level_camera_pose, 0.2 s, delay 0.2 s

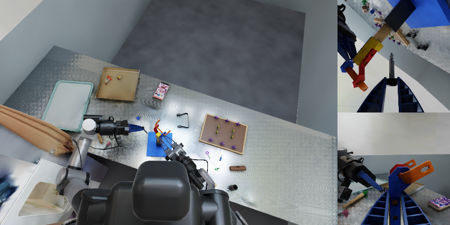R -17 981 313, -65 -23 72, 74 0 67, 18. L -143 1017 384, 94 31 11, -30 66 69, 17. Camera 1193, 2 90 43, 100 -2 0
R496745328435477572574500567018 L464754346594531511470566569017

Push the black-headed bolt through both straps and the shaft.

R496745328435477572574500567000 L468751351600509501491597524000
